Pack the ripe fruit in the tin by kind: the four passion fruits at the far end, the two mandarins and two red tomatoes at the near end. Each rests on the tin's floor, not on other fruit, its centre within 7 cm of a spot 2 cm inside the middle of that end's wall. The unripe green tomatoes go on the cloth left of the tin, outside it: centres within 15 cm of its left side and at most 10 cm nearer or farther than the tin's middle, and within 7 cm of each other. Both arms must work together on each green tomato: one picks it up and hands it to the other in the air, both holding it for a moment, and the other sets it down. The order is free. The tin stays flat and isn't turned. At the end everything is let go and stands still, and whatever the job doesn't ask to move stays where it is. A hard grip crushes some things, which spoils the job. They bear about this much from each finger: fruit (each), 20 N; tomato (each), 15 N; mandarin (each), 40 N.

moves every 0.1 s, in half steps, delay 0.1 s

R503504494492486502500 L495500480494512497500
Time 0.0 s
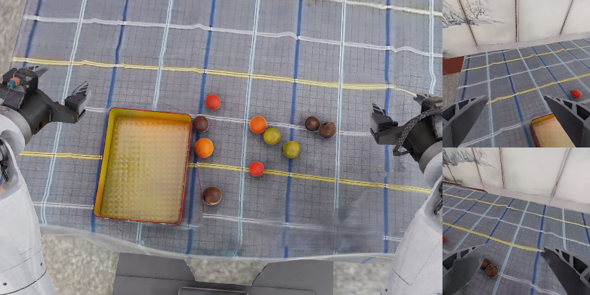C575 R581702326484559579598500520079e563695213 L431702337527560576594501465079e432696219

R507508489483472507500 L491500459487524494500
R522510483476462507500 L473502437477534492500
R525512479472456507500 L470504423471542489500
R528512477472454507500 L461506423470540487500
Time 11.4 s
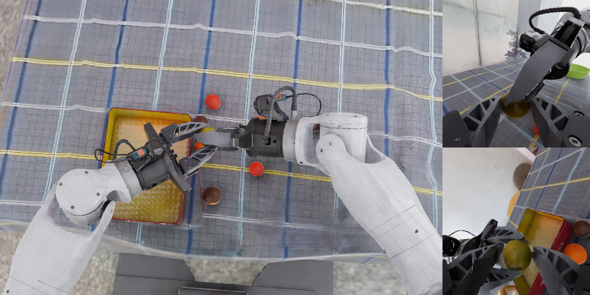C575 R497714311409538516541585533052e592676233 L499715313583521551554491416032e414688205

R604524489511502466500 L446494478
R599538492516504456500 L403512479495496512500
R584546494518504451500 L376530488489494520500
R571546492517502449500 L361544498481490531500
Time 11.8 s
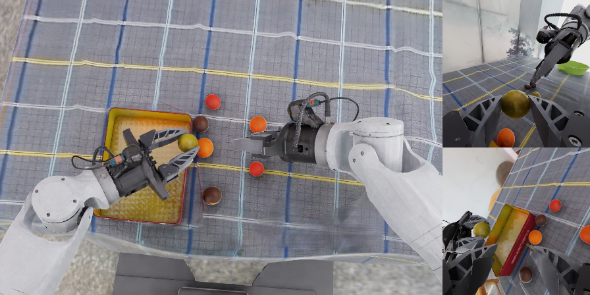C575 R514720310421558522561569539052e602668229 L486716310582526551555491417032e409684202

R565544493517504449500 L362550505477488536500e456464491
R564544491517504449500 L367548509474488540500e463468503
R563546489517502449500e517478490 L365550513474486543500
R567548489518502451500e514480492 L367548513475488542500
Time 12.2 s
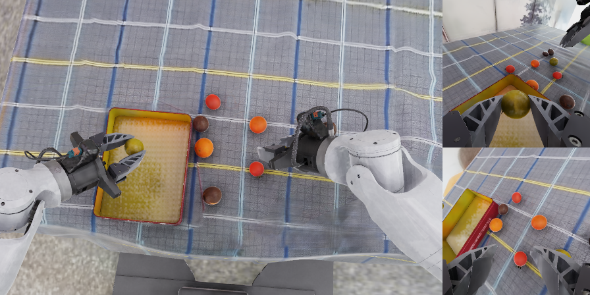C575 R531731310453581535585530544052e606663225 L456728310564559549565493424032e399676202

R570548490516502452500 L368554511475488542500
R561542490511502464500 L378566512479490535500
R550538487507502475500 L390578512482492529500
R530524492502502487500 L430580506488494516500
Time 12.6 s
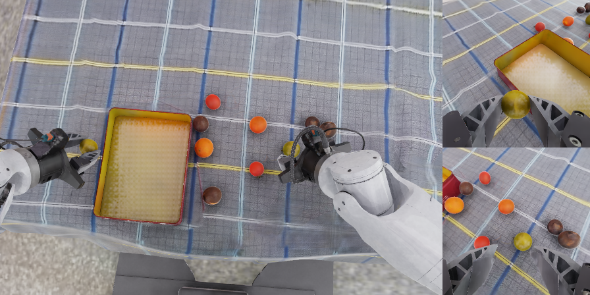C575 R543739309477586545590501544052e607662224 L431742312543580542571499430032e393672207

R509512492 L465570504497498506500e515520514
R503504498 L490552499
R503504498 L499534498
R503504498e506488506 L498516501500500500515
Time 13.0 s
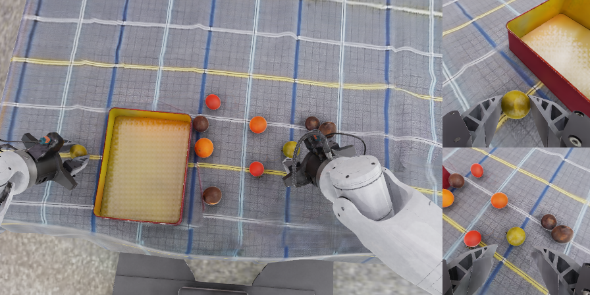C575 R544740309478587545590500544052e608661223 L427752312540582541572500430032e394673210

R503504498e507488508 L498508501498500501515
R506500503 L498504501500500500509
R504498502
hold
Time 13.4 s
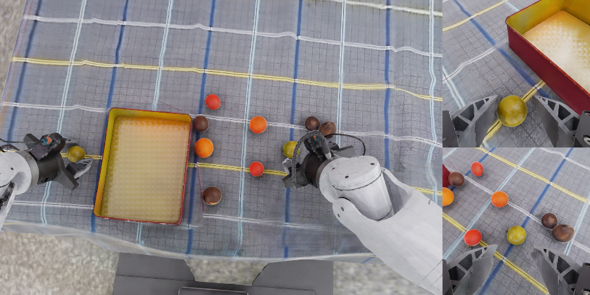C575 R544740308478587544590500544052e608660224 L427754313540582541572500430046e395674211

hold
hold
hold
hold
